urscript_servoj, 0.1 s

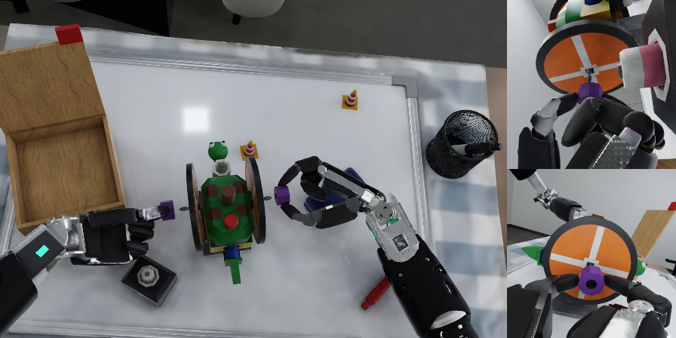R joints -64 -22 33 -55 -24 -12 34, 428 -6 112, -28 96 0, 93 27 25, 27, tips 16 21 147, -1 69 141, -6 41 89, -15 37 86, -37 37 81. L joints -34 50 -25 -98 130 39 29, 380 161 108, 72 -68 12, 23 7 -97, 26, tips 42 20 135, 56 70 124, 45 47 85, 53 47 79, 68 35 63. Camera 133 65 881, 39 -3 -92, 12 -99 8
servoj([-1.1208, -0.3925, 0.5836, -0.9682, -0.4183, -0.2167, 0.5939]) # right
rq_move(185) # right
set_thumb([0.016, 0.021, 0.147]) # right
set_index([-0.001, 0.069, 0.141]) # right
set_middle([-0.006, 0.041, 0.089]) # right
set_ring([-0.015, 0.037, 0.086]) # right
set_little([-0.037, 0.037, 0.081]) # right
servoj([-0.5909, 0.8780, -0.4437, -1.7038, 2.2769, 0.6794, 0.5109]) # left
rq_move(185) # left
set_thumb([0.042, 0.020, 0.135]) # left
set_index([0.056, 0.070, 0.124]) # left
set_middle([0.045, 0.047, 0.085]) # left
set_ring([0.053, 0.047, 0.079]) # left
set_little([0.068, 0.035, 0.063]) # left

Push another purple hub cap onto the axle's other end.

servoj([-1.1189, -0.3860, 0.5917, -0.9802, -0.4132, -0.2082, 0.5785]) # right
rq_move(255) # right
servoj([-0.6182, 0.8662, -0.4584, -1.6877, 2.2768, 0.6970, 0.5136]) # left
rq_move(255) # left
